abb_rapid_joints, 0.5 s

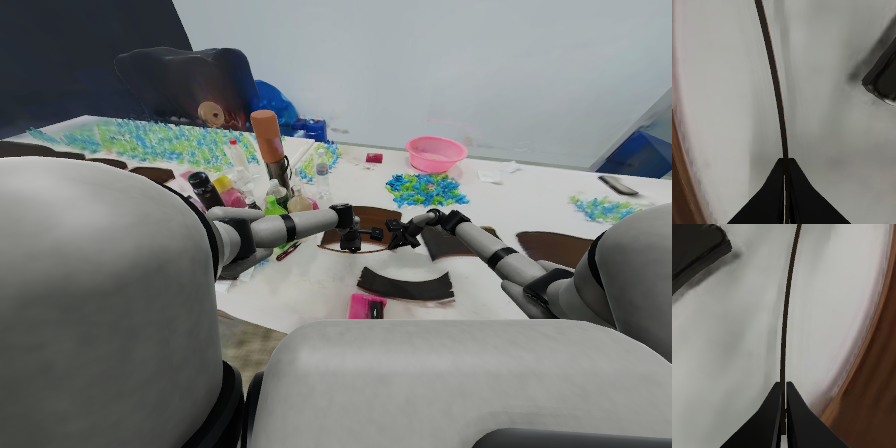R joints -18 32 -21 -79 -18 -10 -81, 515 -139 40, -13 57 -81, 97 23 1, 3. L joints -43 18 -67 -80 -12 40 -56, 501 1 38, -1 -18 -98, -99 10 -1, 2. Torso joints 640. Base. Camera 63 61 632, 70 1 -72, 0 -100 -1
T_ROB_R: MoveAbsJ [-18.4,31.7,-21.4,-78.7,-18.1,-10.2,-80.6], vmax, fine, tool0;
T_ROB_R: g_MoveTo 2.7;
T_ROB_L: MoveAbsJ [-43.1,17.8,-66.6,-80.1,-11.7,40.2,-55.8], vmax, fine, tool0;
T_ROB_L: g_MoveTo 2.4;
Set_torso [640.0];
Set_base [0.0,0.0,0.0];

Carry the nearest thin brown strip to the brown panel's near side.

T_ROB_R: MoveAbsJ [-19.7,29.2,-21.3,-74.4,-19.8,-12.3,-81.2], vmax, fine, tool0;
T_ROB_R: g_MoveTo 0.0;
T_ROB_L: MoveAbsJ [-42.8,16.8,-66.0,-78.1,-12.3,39.1,-56.4], vmax, fine, tool0;
T_ROB_L: g_MoveTo 0.0;
